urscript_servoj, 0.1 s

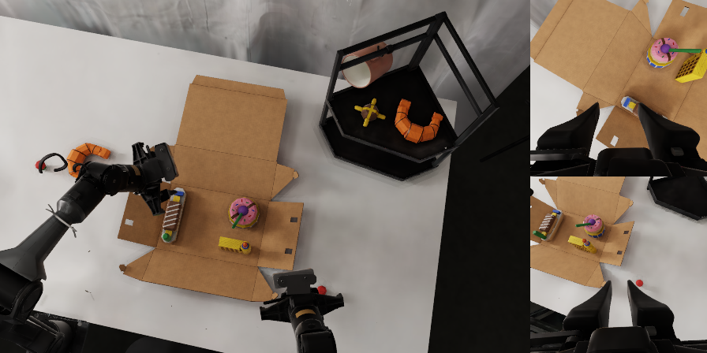R joints 22 51 -37 3 48 -3, 207 -214 162, 46 18 -87, 37 -93 0, 26. L joints -18 101 -72 -23 42 58, 393 125 122, 32 -33 -89, -85 -51 -11, 66. Camera 122 -165 1272, 27 6 -96, 21 -98 0
servoj([0.3914, 0.8933, -0.6395, 0.0472, 0.8460, -0.0523]) # right
rq_move(187) # right
servoj([-0.3066, 1.7615, -1.2595, -0.4000, 0.7332, 1.0184]) # left
rq_move(87) # left

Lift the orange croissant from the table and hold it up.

rq_move(185) # right
servoj([-0.2173, 1.7325, -1.2261, -0.4396, 0.7016, 1.0178]) # left
rq_move(86) # left
